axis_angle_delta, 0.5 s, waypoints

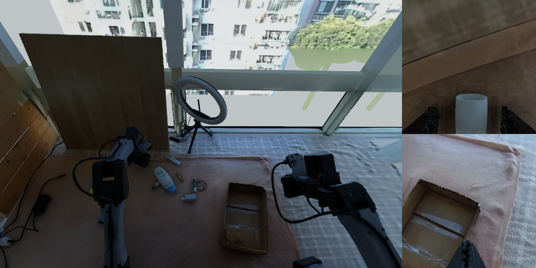R 262 -254 278, 60 15 -78, 22 -98 -2, 2. L 521 335 17, 23 -9 -97, -37 -93 0, 49. Camera -89 73 902, 68 -4 -73, -3 -100 3

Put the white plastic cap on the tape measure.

right position: 0.0 0.0 0.0; gripper: 0.2
left position: 0.0 0.0 0.3; rotation: -0.10 0.99 0.10 0.2; gripper: 1.7
